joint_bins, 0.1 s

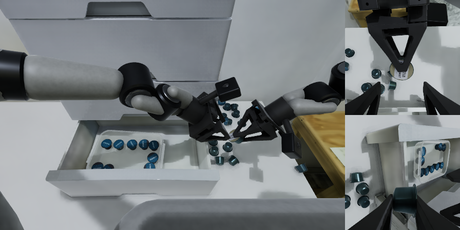R joints -36 85 -41 -128 -37 -58 -24, 342 -123 221, -7 66 -75, 1 75 66, 26. L joints -77 55 -87 -128 54 15 -21, 341 -69 254, 0 -79 -62, -100 0 -1, 53. Torso joints 580. Base. Camera 64 61 589, 70 0 -72, 0 -100 0

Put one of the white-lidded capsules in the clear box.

128 128 128 128 128 128 128 66 129 126 128 129 128 128 129 152 128 128 128 128
